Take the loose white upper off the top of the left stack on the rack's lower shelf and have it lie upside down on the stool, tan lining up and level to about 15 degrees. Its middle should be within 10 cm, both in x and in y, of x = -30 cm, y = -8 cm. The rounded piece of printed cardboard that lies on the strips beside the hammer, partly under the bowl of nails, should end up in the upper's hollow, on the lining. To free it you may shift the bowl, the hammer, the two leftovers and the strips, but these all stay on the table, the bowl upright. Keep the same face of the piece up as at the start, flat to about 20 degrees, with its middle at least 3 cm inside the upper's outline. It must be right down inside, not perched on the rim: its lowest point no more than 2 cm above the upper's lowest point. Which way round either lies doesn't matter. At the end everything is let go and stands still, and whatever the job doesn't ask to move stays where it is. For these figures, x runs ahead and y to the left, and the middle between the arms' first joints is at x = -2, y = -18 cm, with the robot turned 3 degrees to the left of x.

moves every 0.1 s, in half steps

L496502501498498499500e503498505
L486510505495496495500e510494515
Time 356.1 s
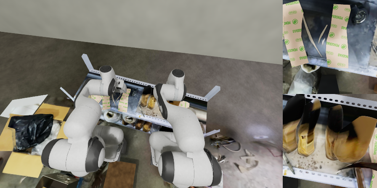C563 R554719358502600502600499493078e545637241 L450725364502600497600498493079e440636252

L469522508491492489500e520486534
L449538513485484479500e530478558
L427552517481480470500e536470589
L407566520480474461500e532466617
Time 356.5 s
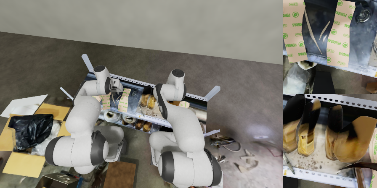C563 R554719358502600502600499493078e545637241 L443730364512599493599488502079e443634257

L388578523482468453500e519466640
L374588521486462446500e499470662
L358598517493456442500e472478675
L343606511502452440500e441490677
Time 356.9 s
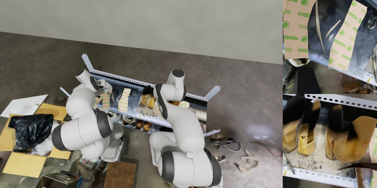C563 R554719358502600502600499493078e545637241 L425741365538592493590464523079e445630275

L332612499510446441500e407504671
L323618486520440443500e376518655
L319624471529434448500e352534631
L318628452533430457500e336548604
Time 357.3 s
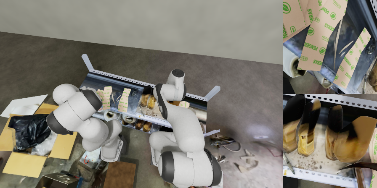C563 R554719358502600502600499493078e545637241 L399756361560578519566439544079e431632294

L323628434536430466500e326560572
L336626424539430473500e321570538
L351622417540430482500e328576508
L374614415537436487500e342578487
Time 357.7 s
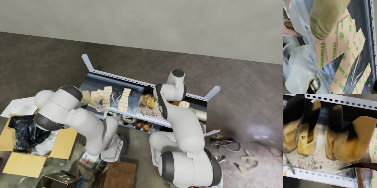C563 R554719358502600502600499493078e545637241 L375774347554565554539424552079e409639299

L396602419531442492500e362576472
L417588431526452497500e387568465
L440568448523462500500e414558466
L460546470516474500500e441542473
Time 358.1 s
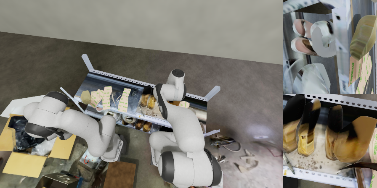C563 R554719358502600502600499493078e545637241 L362786333538558572525418552079e393648295

L477526492513486499500e464528486
L490510508511494499500
L494502515508498500500
L496500513508498500500
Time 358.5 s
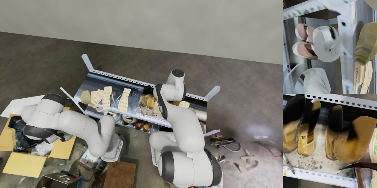C563 R554719358502600502600499493078e545637241 L360788332536556575523417551079e390650294

L497500510506498500500
L500502508506498500500
L501502504
hold
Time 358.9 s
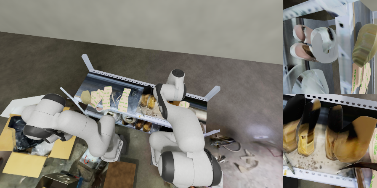C563 R554719358502600502600499493078e545637241 L360788334535554576523416550079e390650294

hold
hold
hold
hold
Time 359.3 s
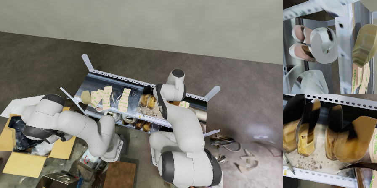C563 R554719358502600502600499493078e545637241 L360789333535554577522416549079e389651293

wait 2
L499504504e495504503
L494518515502502499500e481520507
L488538534507504496500e459544514
L485564554513508491500e434574521
L484594572518508488500e413608530
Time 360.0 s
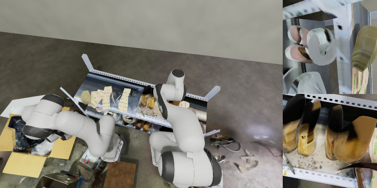C563 R554719358502600502600499493078e545637241 L359792338537550578522413545079e385656295

L486620587523510486500e399640534
L493642600527508485500e396668538
L503656609530508483500e404690540
L513664610531504484500e417704539
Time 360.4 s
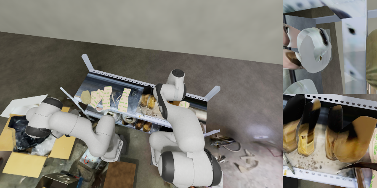C563 R554719358502600502600499493078e545637241 L359808353543536583516407532079e372676299

L524664608531502484500e435710538
L532656600531500484500e455706533
L536642589529498485500e475692530
L535624574524498488500e489668526
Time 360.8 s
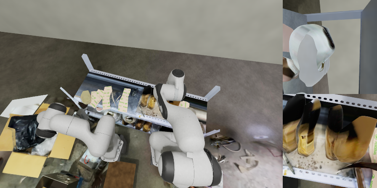C563 R554719358502600502600499493078e545637241 L365828367544518588507402516079e365702302

L530600558519498491500e500636521
L518570538512500495500e505596518
L506542522507500498500e506556514
L499522510
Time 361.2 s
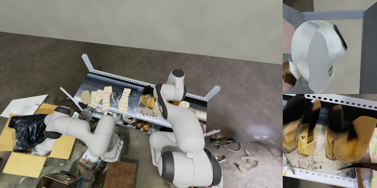C563 R554719358502600502600499493078e545637241 L369839373542509590503400508079e364717303

L498510506
L499504504
L503504503
L506504502496506501500
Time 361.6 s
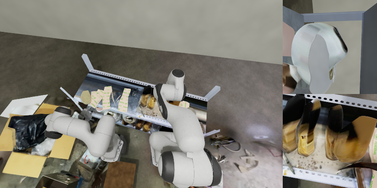C563 R554719358502600502600499493078e545637241 L368839374542508590504400507079e364718303

L506504500
L505504497
L502502494
L498500493
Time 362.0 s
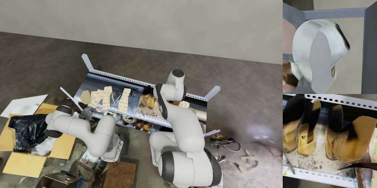C563 R554719358502600502600499493078e545637241 L369840374544510589505400509079e365718305

L497498495
L497496497
L498494499
L499494502
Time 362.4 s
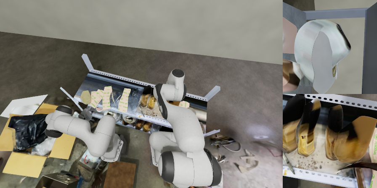C563 R554719358502600502600499493078e545637241 L368840373544510589505401509079e365718305

L500496500
L502496501
L502498501
L504498499
hold
L516506525507500496500
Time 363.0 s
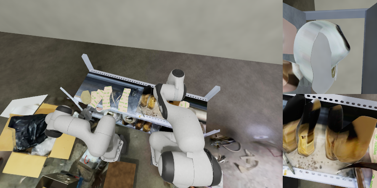C563 R554719358502600502600499493078e545637241 L368839373544510589504401509079e365718305

L529514552514500494500
L529516552512500493500
L530526564514498494500
L524528563512498495500
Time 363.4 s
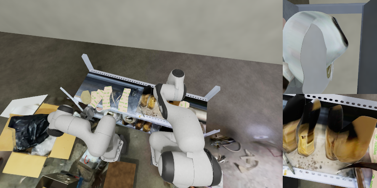C563 R554719358502600502600499493078e545637241 L373839380546504589501400504079e366721307

L516526554512496495500
L511524551509496496500
L506520545507496498500
L505516541504494499500e514528523
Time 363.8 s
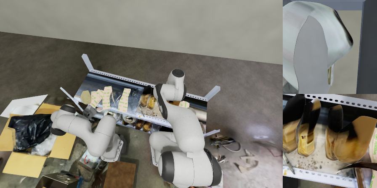C563 R554719358502600502600499493078e545637241 L377841386547500589500400501079e367725310

L500514531502494499500e513522522
L500512529
L502514523
L501514519
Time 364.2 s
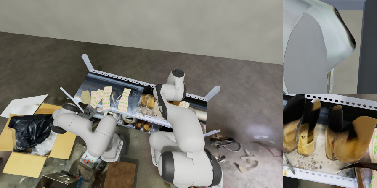C563 R554719358502600502600499493078e545637241 L378841390546500589499400500079e369725313

L499514518
L501514519
L500514521
L498514516
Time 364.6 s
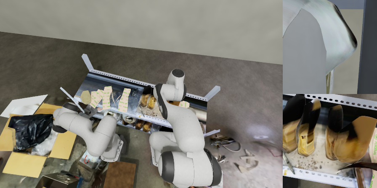C563 R554719358502600502600499493078e545637241 L379841392546500589499400500079e369725314

L496516513e508518510
L495516511e506518508
L493516509
L495516505502498501495
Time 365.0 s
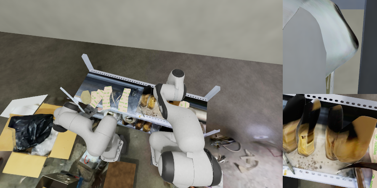C563 R554719358502600502600499493078e545637241 L380841394546500589499400500076e370726315

L493514502502498501495
L494514500502498501495
L496510501502498501495
L498506501502498501495
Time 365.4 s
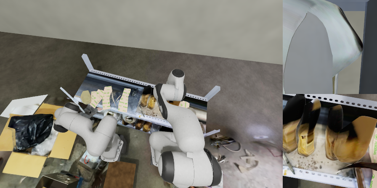C563 R554719358502600502600499493078e545637241 L379843393545499589499400500063e370728315

L499502502502500501495
L501498502499500502495
L502496501499500502495
L500496500499500502495
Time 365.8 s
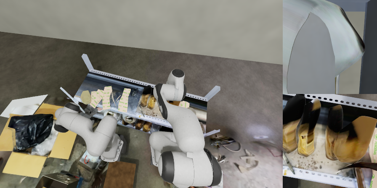C563 R554719358502600502600499493078e545637241 L379843394545499590499400499052e370728316

L500496500499500502495
L501496498499500502495
L501496498499500502495
L501496498499500502495
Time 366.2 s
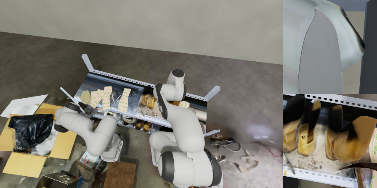C563 R554719358502600502600499493078e545637241 L379843394545499590499400499037e370728316

L501496498499500502495
L501496498499500502495
L501498498500500500495
L502498499498500499495
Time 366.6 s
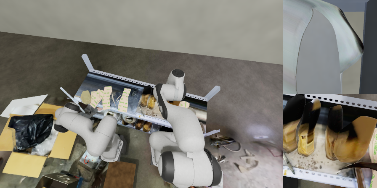C563 R554719358502600502600499493078e545637241 L378843394545499590500400499026e370728316

L502498499498500499495
L502498499498500499495
L501500498498500499495
L501500498498500499495
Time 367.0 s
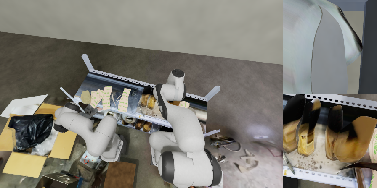C563 R554719358502600502600499493078e545637241 L379842394545499589499400499017e370728316

L498502499499500502495
L498504499500500500495
L498504499500500500495
L498504499500500500508
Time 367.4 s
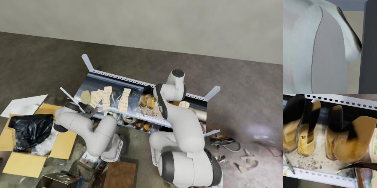C563 R554719358502600502600499493078e545637241 L379842394545499589499400499017e370727316

L498504499
L498504499
L498504499
L498504499
L498504499
L498504499
L498504499
L498504499
L498504499
L498504499
L498504499
L498504499
L499488496514500494506
L498472491529500485500
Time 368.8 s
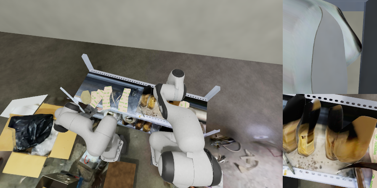C563 R554719358502600502600499493078e545637241 L379842394545497589499400497017e370728315

L497454487543500479500
L497444481551500475500
L496440478554500471506
L496434478556500470506e512570466
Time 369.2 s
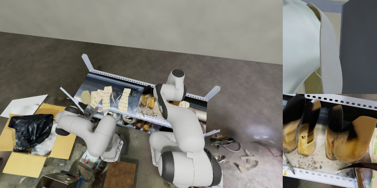C563 R554719358502600502600499493078e545637241 L378835391543474587489403477011e370735310

L489426456554500471506e506552464
L484420431551502473506
L481436410536502481500
L476452398524500488500
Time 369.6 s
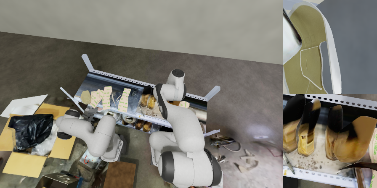C563 R554719358502600502600499493078e545637241 L376828382538454580480411458009e370740305

L477464394515498492500
L489466420510498492500
L494466424510498494500e484476475
L499462423509498496500e486470477
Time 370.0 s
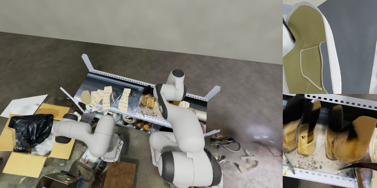C563 R554719358502600502600499493078e545637241 L372828368536452580479412456009e368740298

L497460412509498498500
L498458431507498498500
L494456424507496498500
L491454419507496498500
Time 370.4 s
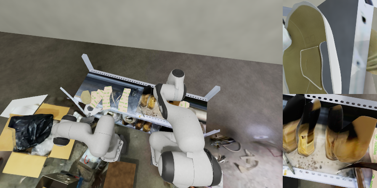C563 R554719358502600502600499493078e545637241 L370828358534452581480412456009e367739295

L490454410509496498500
L493456428509496498500
L487458426506496500500
L484458423506496500500
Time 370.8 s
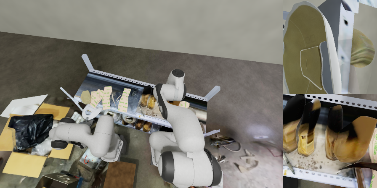C563 R554719358502600502600499493078e545637241 L367827346532453582481412457009e366737289

L480456416506496500500
L484456431509496498500
L478458430509496498500
L474460429507496498500
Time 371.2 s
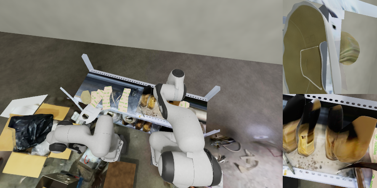C563 R554719358502600502600499493078e545637241 L363826335530454583483411457009e365736284

L468460421506496500500
L474462435506498500500
L469462431506498500500
L465462430504498499506
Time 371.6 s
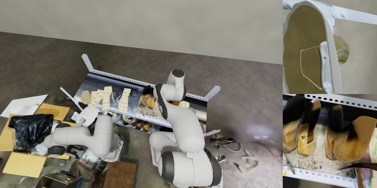C563 R554719358502600502600499493078e545637241 L359825324528455585486411457009e365735278

L459462422502498499500
L468464437e499480452
L471456434492496498500e492448454
L472448430482492499500
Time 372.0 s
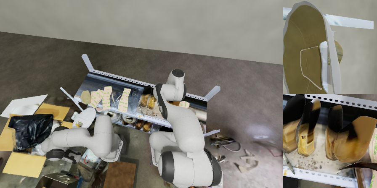C563 R554719358502600502600499493078e545637241 L353823314526459587489409460009e365732272

L479450442480492499500
L488440447469490500500
L494432455463486500500
L499426458456482500500
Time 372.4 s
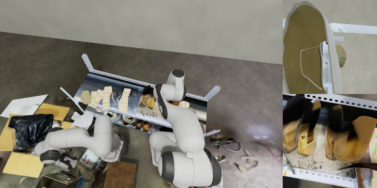C563 R554719358502600502600499493078e545637241 L350821304523475594493403476009e364721269

L501420461452480501500
L504418464449478503500
L507418469449478505500
L510420472451478505500
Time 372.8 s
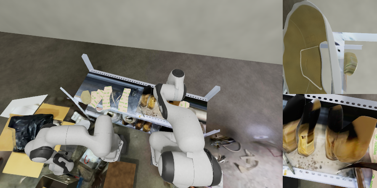C563 R554719358502600502600499493078e545637241 L347815294514501599496400502009e363702271

L511422474450478507500
L514424473451478505500
L514426473451476505500
L516426471452476501500
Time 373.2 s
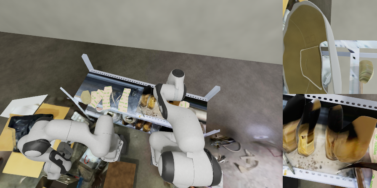C563 R554719358502600502600499493078e545637241 L346808285505529596499404529009e367684277

L518428472453474497500
L518428474454472494500
L520430474455472492500
L521434477458470488500
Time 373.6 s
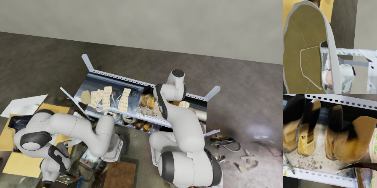C563 R554719358502600502600499493078e545637241 L345802276495554584493416553009e374669284

L523436477458470486500
L525438478459468482500
L527440478461468483500
L527442478461468483500
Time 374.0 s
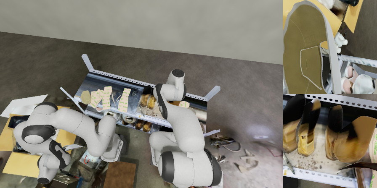C563 R554719358502600502600499493078e545637241 L346796267489574567479433571009e382657289

L527444478463468484500
L529446479463470484500
L531448477464470482500
L533450478464472482500
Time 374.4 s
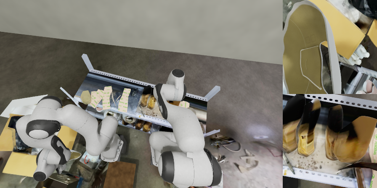C563 R554719358502600502600499493078e545637241 L346790259486588545464453581009e391649294

L534452476464472482500
L536456477464472480500
L538460475465472478500
L542468476465472476500e551470510
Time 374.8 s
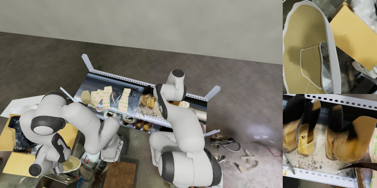C563 R554719358502600502600499493078e545637241 L348784251490597521449476583009e398645297

L544476475468470474500e538480519
L551484475471468471500
L556490472471468469500
L560500469472468465500
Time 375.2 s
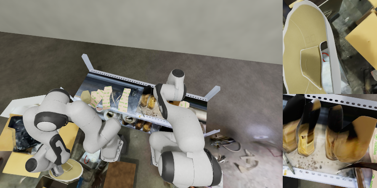C563 R554719358502600502600499493078e545637241 L351780245498600506437494577009e401643300

L565508466469466462500
L570516465470466458500
L572518464471464455500
L573518462472464453500
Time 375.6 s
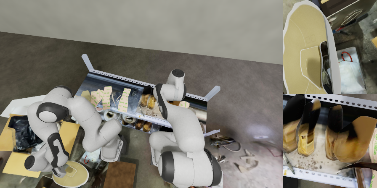C563 R554719358502600502600499493078e545637241 L358781238515599492424517563009e397650310

L570516457472464453500
L566514456472464453500
L567514454472462453500
L574520456472462451500
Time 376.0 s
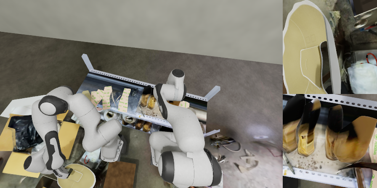C563 R554719358502600502600499493078e545637241 L365782232532593485420535549009e392659319

L585528455472464451500
L594540460476466452500
L601550466480470453500
L597552473483472456500
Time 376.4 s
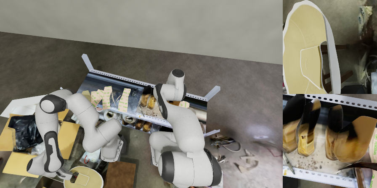C563 R554719358502600502600499493078e545637241 L376787225554582480423557529009e383674324

L597554481486476461500e452602508
L597556485490478462500
L600560490491480464500
L580548495493484471500
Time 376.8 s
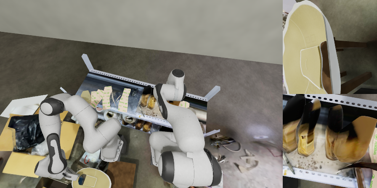C563 R554719358502600502600499493078e545637241 L388794222567572480431570520009e377686324

L580550497495484474500
L583552500497482474500
L586556503497482474500
L578550505498482479500
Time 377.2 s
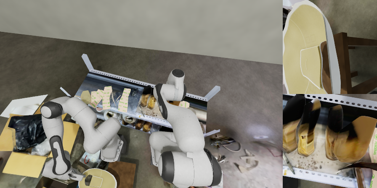C563 R554719358502600502600499493078e545637241 L398801220575564481438577515009e374694322

L571546505497484481500
L563540505498484483500
L558536508498486485500
L553532511498486485500e491550495
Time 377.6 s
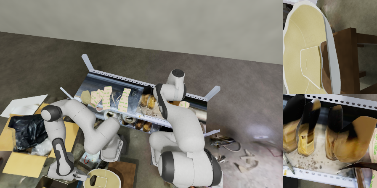C563 R554719358502600502600499493078e545637241 L404806219579559483443581512009e371701320

L547528511499488487500
L542522512499488489500
L538520513499488489500
L537518515501488490500
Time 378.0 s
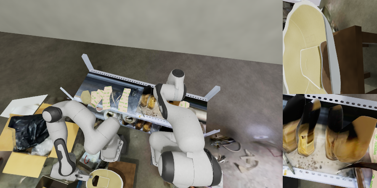C563 R554719358502600502600499493078e545637241 L408808218581555483446583510009e370706320

L537518515500488492500
L537518515500486492500
L533516515500488492500
L529512516500488494500
